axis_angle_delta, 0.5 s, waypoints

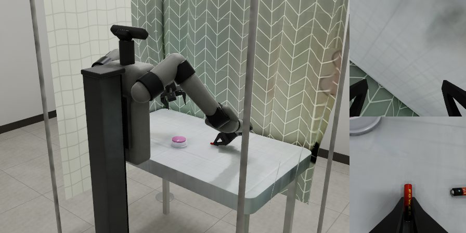R 468 -112 16, -12 75 -65, 99 16 -1, 9. L 455 136 169, 28 -16 -95, -60 75 -30, 89. Camera -1063 -1126 824, 72 60 -34, 64 -77 0

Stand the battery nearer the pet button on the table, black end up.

right position: -0.2 -0.1 1.8; rotation: -0.70 -0.55 0.45 12.0; gripper: 0.5
left position: 0.0 0.0 0.0; rotation: -0.92 0.39 -0.02 0.2
